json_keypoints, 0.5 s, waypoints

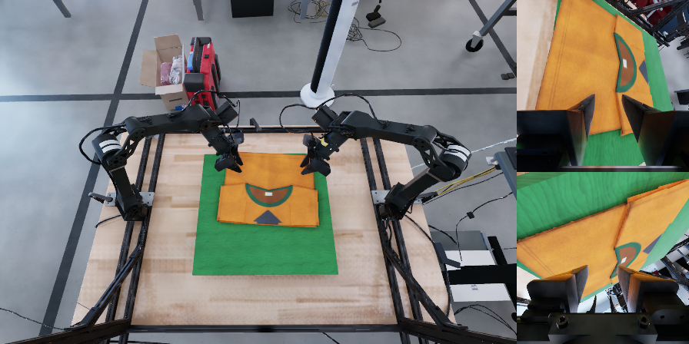R 126 -144 134, -35 60 -72, -88 5 47, 39. L 138 83 131, -43 -54 -73, -88 4 48, 39. Camera -259 9 931, 42 1 -91, 0 -100 -1
{"right": {"points": [168.3, -215.7, 220.7, 152.5, -145.8, 119.9, 100.3, -142.6, 147.8]}, "left": {"points": [189.3, 147.2, 218.4, 112.4, 83.8, 145.2, 164.1, 81.6, 116.7]}}

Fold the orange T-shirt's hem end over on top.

{"right": {"points": [197.2, -222.7, 218.0, 227.7, -152.8, 120.7, 168.3, -149.6, 122.6]}, "left": {"points": [220.4, 156.4, 216.2, 181.0, 87.2, 121.5, 241.2, 83.4, 118.5]}}
